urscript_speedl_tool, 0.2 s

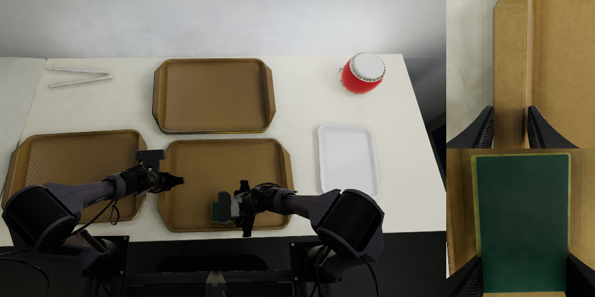R 67 917 144, -26 97 1, -2 -2 100, 57. L -171 904 235, 8 96 25, 99 -9 4, 27. Camera 942, 2 93 36, 100 -2 0

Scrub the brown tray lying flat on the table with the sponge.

speedl(in_tool([0.020, -0.002, -0.079, 0.00, 0.03, 0.02]), a=5) # right
rq_move(215) # right
speedl(in_tool([0.000, 0.003, 0.000, 0.00, 0.00, 0.00]), a=5) # left
rq_move(255) # left
